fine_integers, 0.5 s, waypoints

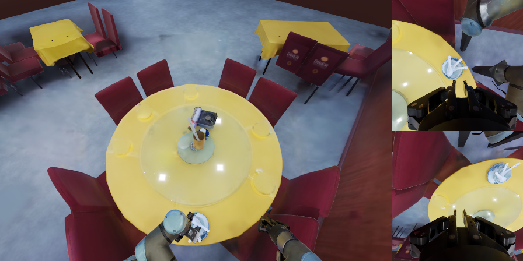R 369 -303 407, 46 1 -89, -1 100 0, 19. L 316 73 303, -5 -9 -99, -87 50 0, 23. Camera 312 24 1224, 55 3 -83, 5 -100 0
36882,-30276,40671,-85,26582,79,1939,31623,7251,30306,15234,-26404,815,2294

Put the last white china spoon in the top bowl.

done
